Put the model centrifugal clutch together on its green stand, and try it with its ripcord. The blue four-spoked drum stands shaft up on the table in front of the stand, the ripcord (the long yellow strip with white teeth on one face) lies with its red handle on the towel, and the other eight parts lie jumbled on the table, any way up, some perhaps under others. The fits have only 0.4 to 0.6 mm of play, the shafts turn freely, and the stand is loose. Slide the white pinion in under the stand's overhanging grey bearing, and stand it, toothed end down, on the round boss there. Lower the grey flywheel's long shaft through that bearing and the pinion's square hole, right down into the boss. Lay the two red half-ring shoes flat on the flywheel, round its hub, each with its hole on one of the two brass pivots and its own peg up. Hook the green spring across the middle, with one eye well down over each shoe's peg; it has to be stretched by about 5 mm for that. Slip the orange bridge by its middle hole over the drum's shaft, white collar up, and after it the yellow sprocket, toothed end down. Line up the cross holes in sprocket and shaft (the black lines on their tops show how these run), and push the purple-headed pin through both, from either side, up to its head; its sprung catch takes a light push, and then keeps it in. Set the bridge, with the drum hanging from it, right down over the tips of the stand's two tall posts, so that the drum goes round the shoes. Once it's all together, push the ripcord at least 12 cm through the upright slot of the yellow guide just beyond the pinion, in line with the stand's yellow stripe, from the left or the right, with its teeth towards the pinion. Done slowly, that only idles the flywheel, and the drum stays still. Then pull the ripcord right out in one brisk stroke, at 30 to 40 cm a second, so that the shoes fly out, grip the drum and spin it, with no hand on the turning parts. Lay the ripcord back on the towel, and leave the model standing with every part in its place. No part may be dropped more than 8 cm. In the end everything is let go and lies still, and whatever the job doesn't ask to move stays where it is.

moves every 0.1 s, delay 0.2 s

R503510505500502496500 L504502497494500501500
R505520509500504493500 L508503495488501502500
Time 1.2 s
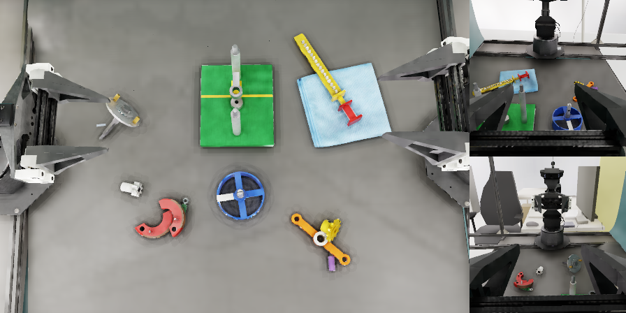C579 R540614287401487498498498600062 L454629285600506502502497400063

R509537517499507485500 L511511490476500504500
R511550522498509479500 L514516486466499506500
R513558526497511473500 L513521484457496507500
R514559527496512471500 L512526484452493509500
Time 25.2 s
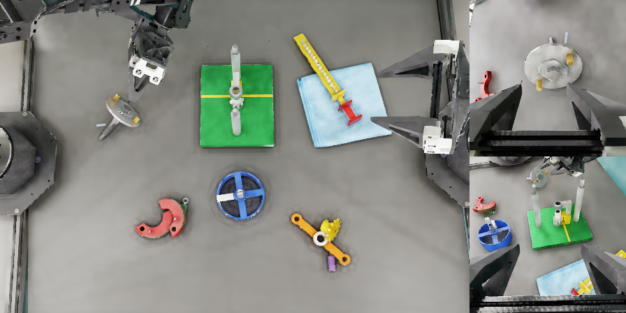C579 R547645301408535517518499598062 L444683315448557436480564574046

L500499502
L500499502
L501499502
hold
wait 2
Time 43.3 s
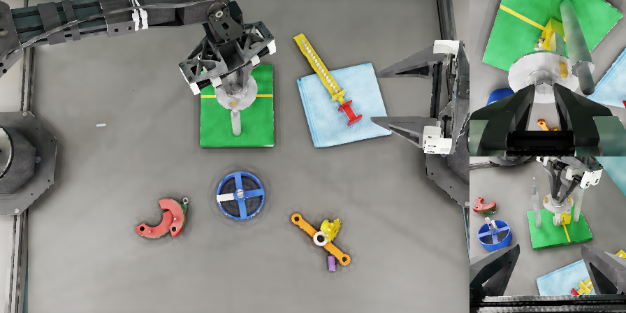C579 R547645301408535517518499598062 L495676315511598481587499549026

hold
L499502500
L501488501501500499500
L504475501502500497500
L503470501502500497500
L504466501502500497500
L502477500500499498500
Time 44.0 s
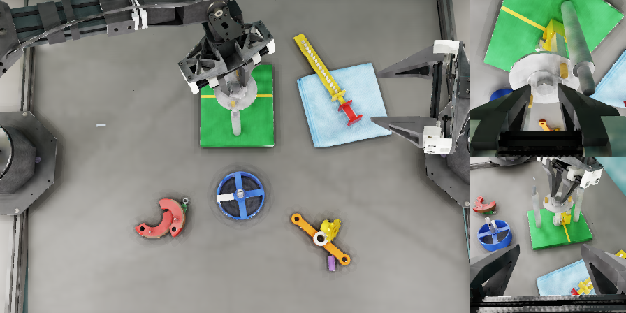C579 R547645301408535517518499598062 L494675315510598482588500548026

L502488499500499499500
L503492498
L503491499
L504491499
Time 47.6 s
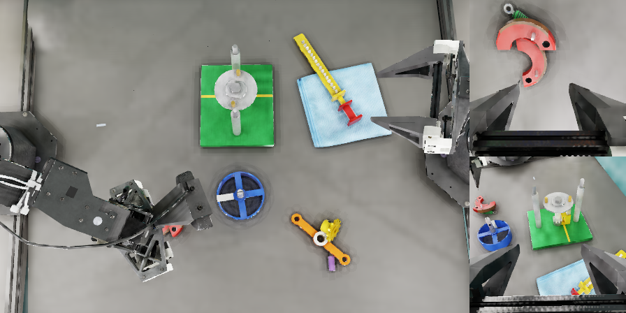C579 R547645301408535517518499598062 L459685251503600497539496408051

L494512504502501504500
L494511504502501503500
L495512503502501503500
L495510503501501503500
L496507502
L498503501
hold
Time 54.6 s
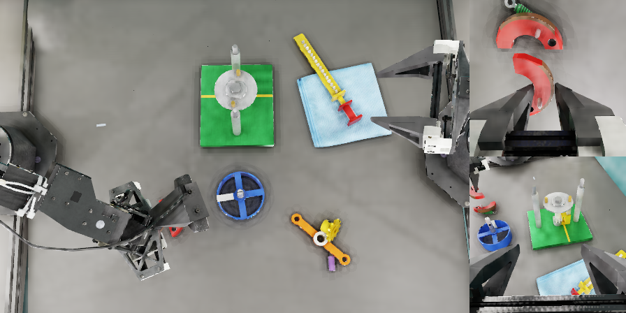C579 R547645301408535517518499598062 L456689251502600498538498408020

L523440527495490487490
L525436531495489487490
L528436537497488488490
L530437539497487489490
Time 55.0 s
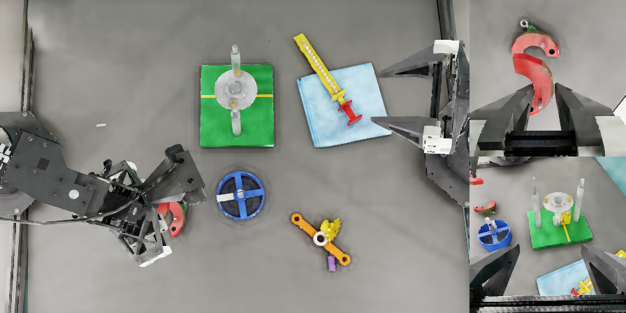C579 R547645301408535517518499598062 L462671258515599494545488412020

L535447544499487493490
L539457548500486496490
L543470554501486501490
L546480559501486505490
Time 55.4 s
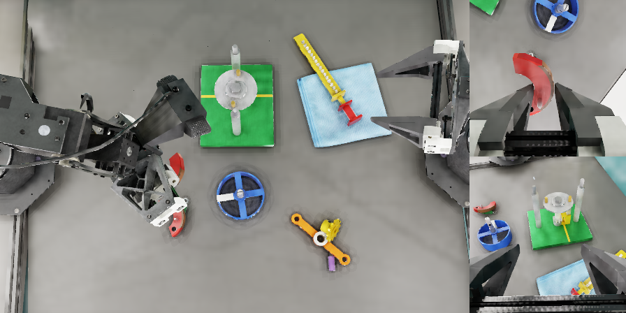C579 R547645301408535517518499598062 L475647273529596495557478421020

L546500562500486510490
L545515561500487512490
L541535556499490515490
L536547551498492517490
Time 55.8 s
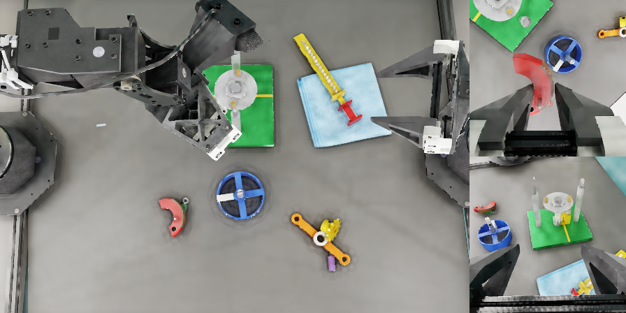C579 R547645301408535517518499598062 L490644294521598500571484431020

L527552540498494515490
L519551531498495512490
L509540519498497508490
L503531510499498505490
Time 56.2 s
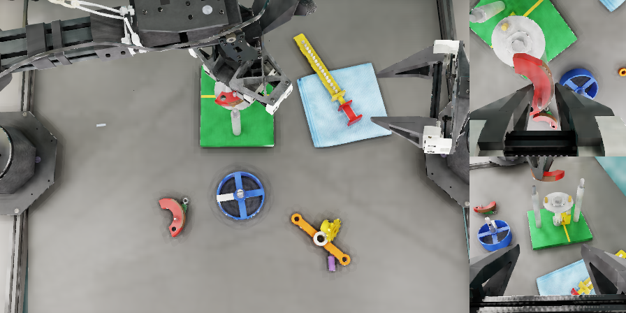C579 R547645301408535517518499598062 L499658307505600498577495437020

L502513506
L503503504500499500490
L502499504
L502500504
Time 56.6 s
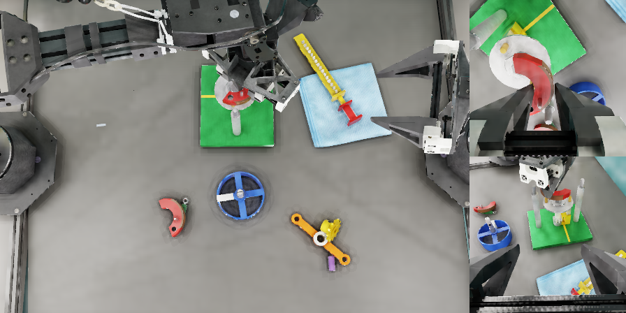C579 R547645301408535517518499598062 L501667310500600497579498438020

L501501503
L500501503
L500502503
L500502503
L500502503
L500500503
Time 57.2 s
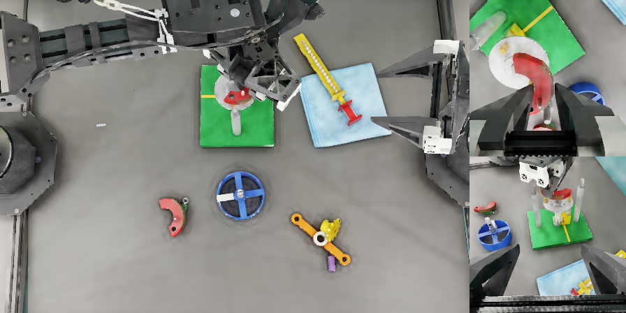C579 R547645301408535517518499598062 L502666310500600497579498438020

hold
hold
hold
hold
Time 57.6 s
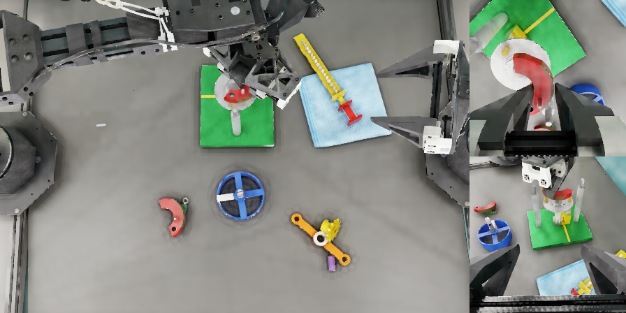C579 R547645301408535517518499598062 L502666311500600497579498439020

hold
L500502499
L500504497501501500490
L500507497
L499510497502502501490
L498513496502502502490
L498514495501502502490
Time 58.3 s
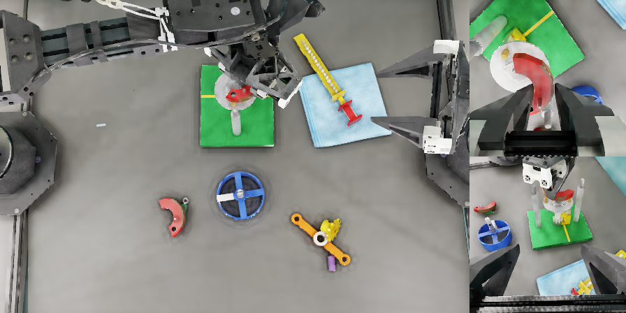C579 R547645301408535517518499598062 L502667311501600499579498439020

L498512495
L497511495
L497509495
L497508495
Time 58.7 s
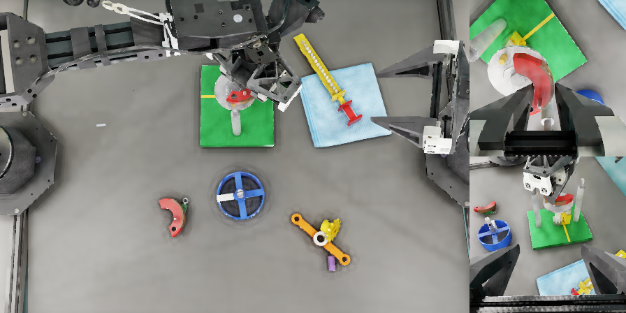C579 R547645301408535517518499598062 L502670311501600499578499438020

L497506495
L497505496
L497505496
L497504495
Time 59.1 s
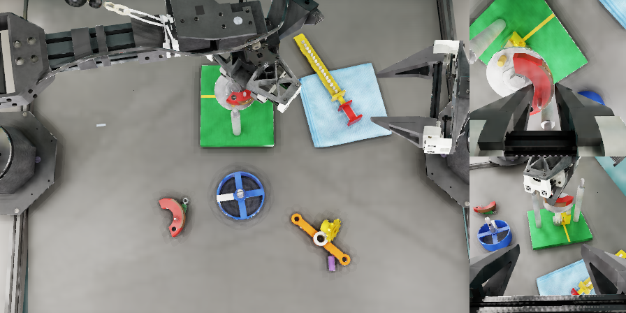C579 R547645301408535517518499598062 L502671311501600499578499438020

L498503496
L500501497
hold
hold
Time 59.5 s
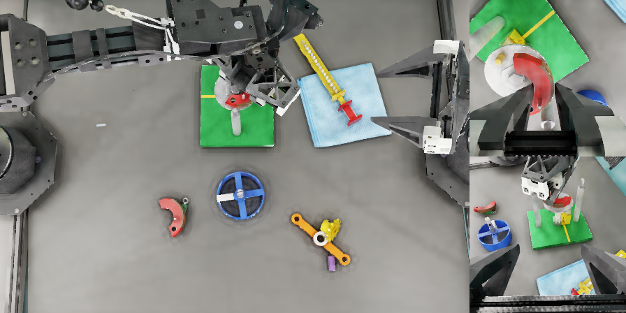C579 R547645301408535517518499598062 L502672310500600499578500437020

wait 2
L500501500
hold
L500502501
L499503500500500501490
L499505501
L499505500
L499505500500500501490
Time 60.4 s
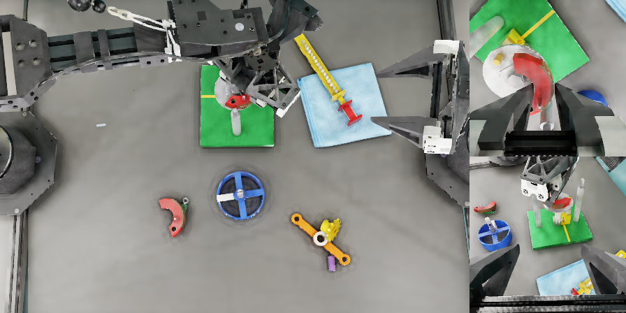C579 R547645301408535517518499598062 L502672310499600500578500437020

L500505499
L499506499499500502490
L499505500
L500503500
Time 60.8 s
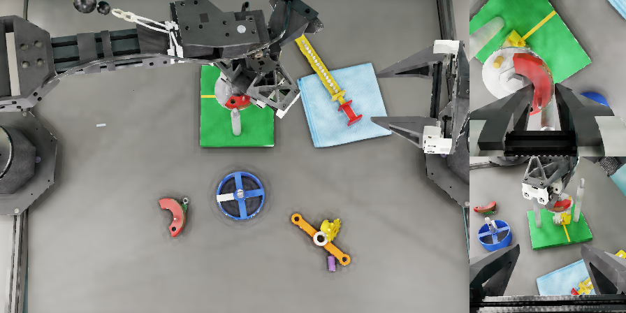C579 R547645301408535517518499598062 L502674310498600500578501437020

L500502500
L500502501
L500502501500499499490
L500503502
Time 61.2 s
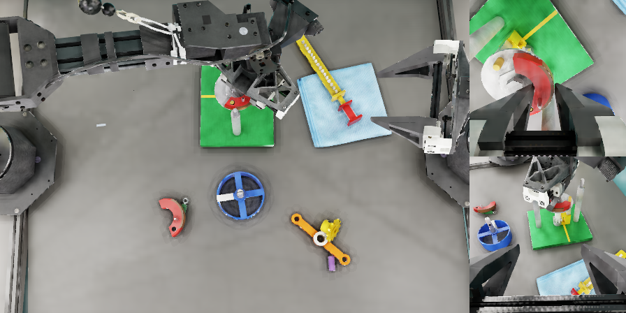C579 R547645301408535517518499598062 L501675310497600500578502437020

L500504502
L499502502
L499503502
L500500500
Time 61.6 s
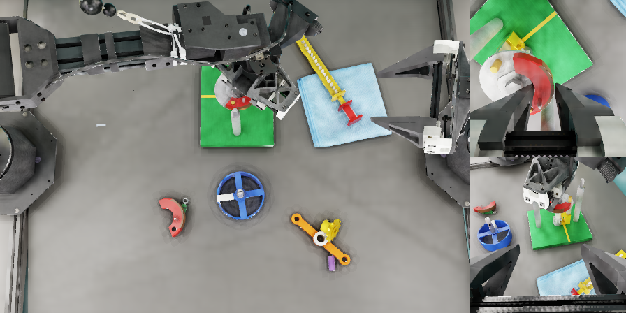C579 R547645301408535517518499598062 L502676310498600500578501437020

L500500500
hold
hold
L500499500500500500514
L500500500500500500510
L500500500500500500508
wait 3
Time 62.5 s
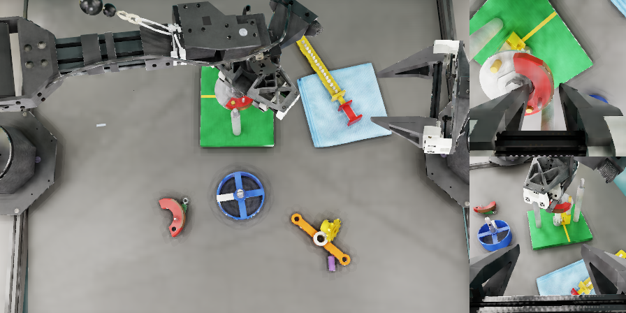C579 R547645301408535517518499598062 L502676310498600500578502437030

L502486500500500498500
L504474500501500496500
L504468500501500497500
L502467499
L500479500500500499500
L500490499
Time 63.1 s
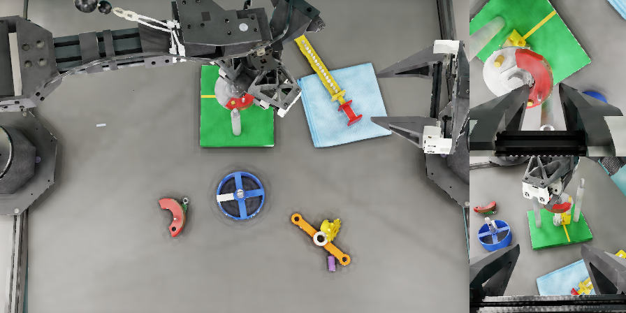C579 R547645301408535517518499598062 L502671310497600499578502437030

L501493499
L501492499
L501493500
L500493500
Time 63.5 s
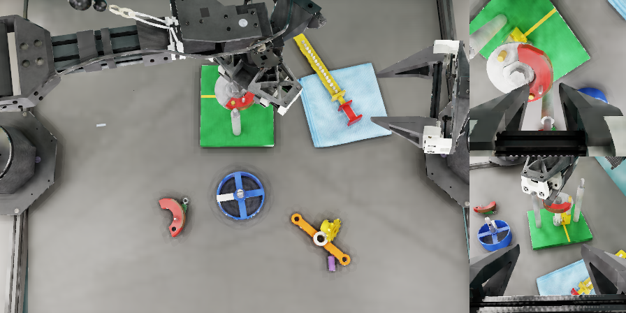C579 R547645301408535517518499598062 L502670310497600499578502437030

L500492500
L500492500
L500493500
L500495500
L500498499
hold
